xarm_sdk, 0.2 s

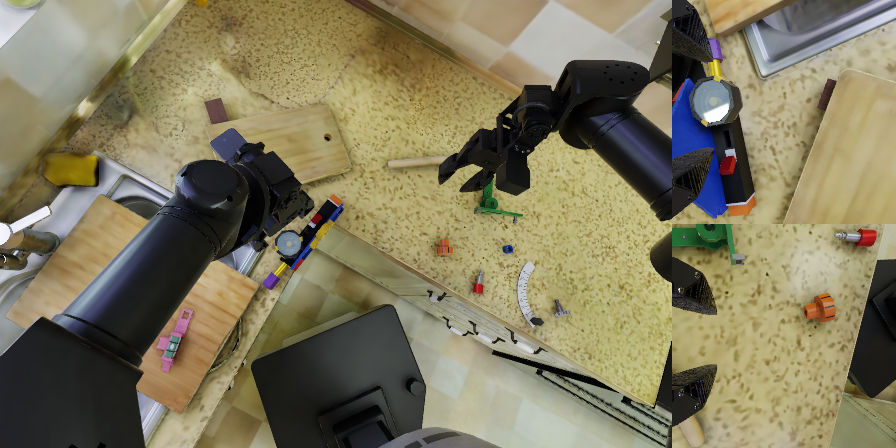R 455 -363 75, -16 20 -97, 60 80 7, 51. L 479 42 105, -12 -4 -99, 34 -94 0, 82. Camera 363 79 799, 13 -20 -97, -36 -92 14
right.set_servo_cartesian([455.0, -363.3, 75.4, 175.7, -14.4, 144.4])
right.set_gripper_position(465)
left.set_servo_cartesian([479.4, 42.1, 105.1, -180.0, 7.3, 19.6])
left.set_gripper_position(758)

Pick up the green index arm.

right.set_servo_cartesian([452.8, -379.0, 75.6, 176.0, -12.6, 144.9])
right.set_gripper_position(478)
left.set_servo_cartesian([479.5, 42.1, 105.1, -180.0, 7.3, 19.7])
left.set_gripper_position(768)
